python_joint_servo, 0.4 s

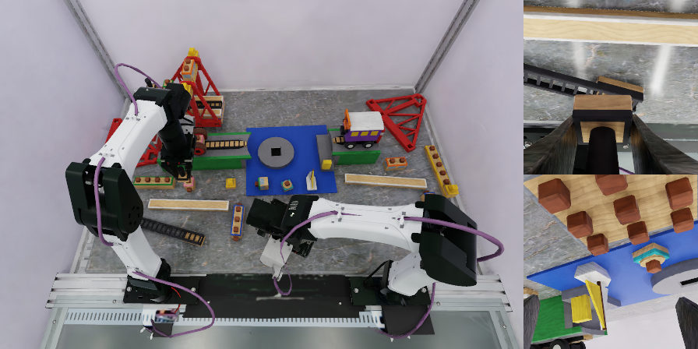R joints 69 93 63 -53 18 -85, 182 -57 94, 33 0 -94, 41 90 14, 86. L joints -9 103 93 -81 0 -10, 289 253 146, -2 1 -100, 0 -100 -1, 31. Camera -110 4 850, 49 3 -87, 1 -100 -3
right.servo_j([1.212, 1.620, 1.091, -0.933, 0.315, -1.484])
right.gripper.move(0.086)
left.servo_j([-0.161, 1.804, 1.623, -1.408, -0.007, -0.168])
left.gripper.move(0.031)

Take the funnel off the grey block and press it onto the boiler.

right.servo_j([1.162, 1.553, 1.069, -0.932, 0.295, -1.333])
left.servo_j([0.015, 1.806, 1.696, -1.443, 0.011, 0.028])
left.gripper.move(0.017)
